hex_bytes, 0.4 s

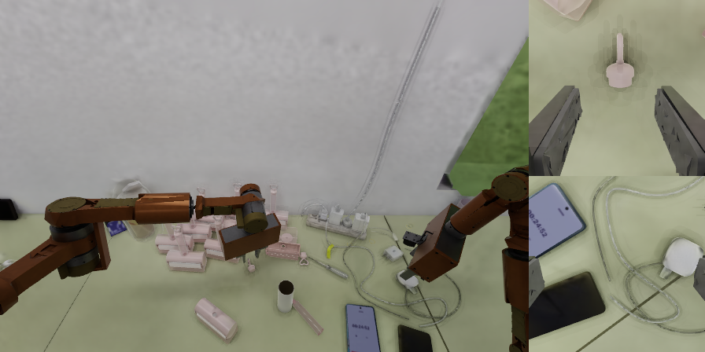R 346 543 339, -16 98 13, 65 1 76, 68. L -47 653 434, -5 99 10, 92 0 39, 33. Base. Camera 733, 0 62 78, 100 1 0

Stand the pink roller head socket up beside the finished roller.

8008008008008008002F782A7F689980C7CC7999C2800800800
